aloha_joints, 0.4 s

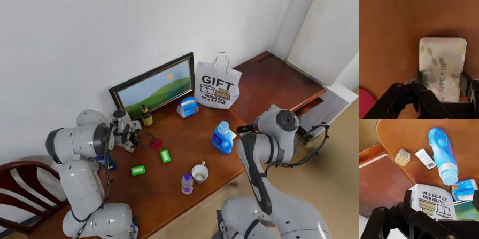R joints -3 -63 -7 -161 -4 125 -9, 345 -358 396, 46 0 -89, -2 100 -2, 89. L joints 4 24 -5 -134 7 158 17, 511 289 15, 0 2 -100, 42 91 1, 54. Camera -151 -28 1222, 57 0 -82, -4 -100 -3
[0.066, 0.419, -0.083, -2.341, 0.124, 2.756, 0.289, 0.60, -0.056, -1.102, -0.122, -2.815, -0.062, 2.190, -0.157, 1.00]

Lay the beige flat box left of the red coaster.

[0.073, 0.414, -0.093, -2.337, 0.082, 2.747, 0.339, 0.14, -0.056, -1.102, -0.122, -2.815, -0.062, 2.190, -0.157, 1.00]
